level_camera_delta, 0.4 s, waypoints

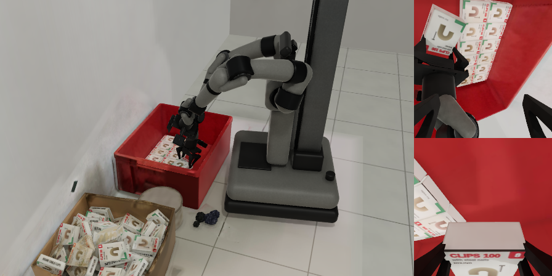R -103 1234 1594, -25 95 -18, 73 7 -68, 62. L -125 1033 1539, -36 84 40, -89 -44 11, 83. Camera 1354, 0 56 83, 100 0 0

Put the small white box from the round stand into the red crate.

R501549495497505498482 L503501500500501499501
